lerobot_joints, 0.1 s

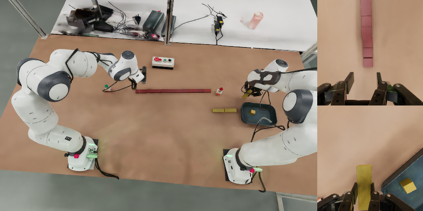R joints 5 7 -16 -141 6 145 29, 463 -615 99, -3 2 -100, -70 -71 1, 28. L joints -12 18 -23 -127 14 142 41, 460 217 96, 0 0 -100, -100 -9 0, 48. Camera -141 14 1178, 39 1 -92, 8 -100 2
{"right_j1.pos": 4.8, "right_j2.pos": 6.6, "right_j3.pos": -16.4, "right_j4.pos": -140.8, "right_j5.pos": 5.8, "right_j6.pos": 144.7, "right_j7.pos": 29.4, "right_grip.pos": 31, "left_j1.pos": -12.3, "left_j2.pos": 17.9, "left_j3.pos": -22.8, "left_j4.pos": -127.1, "left_j5.pos": 14.0, "left_j6.pos": 142.1, "left_j7.pos": 41.0, "left_grip.pos": 54}

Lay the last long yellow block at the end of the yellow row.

{"right_j1.pos": 10.7, "right_j2.pos": -3.1, "right_j3.pos": -11.9, "right_j4.pos": -152.6, "right_j5.pos": 0.9, "right_j6.pos": 149.4, "right_j7.pos": 54.5, "right_grip.pos": 0, "left_j1.pos": -12.3, "left_j2.pos": 17.9, "left_j3.pos": -22.8, "left_j4.pos": -127.1, "left_j5.pos": 14.0, "left_j6.pos": 142.1, "left_j7.pos": 41.0, "left_grip.pos": 54}
